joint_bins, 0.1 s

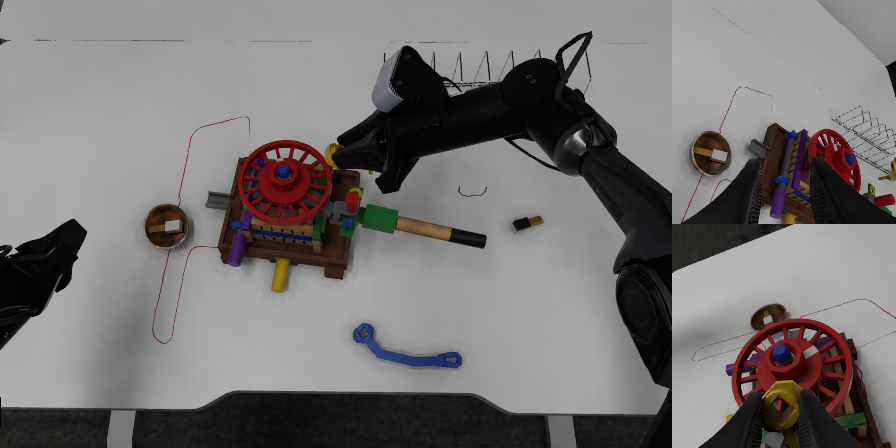R joints 13 115 -85 64 61 -82, 386 -12 203, 5 85 -53, 93 -23 -28, 19. L joints 27 40 -24 -66 45 36, 247 278 250, 85 -26 -45, 10 -77 63, 26. Camera -7 -10 853, 42 1 -91, 2 -100 -1

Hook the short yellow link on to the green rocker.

128 128 130 131 129 126 0 128 128 128 128 128 128 63
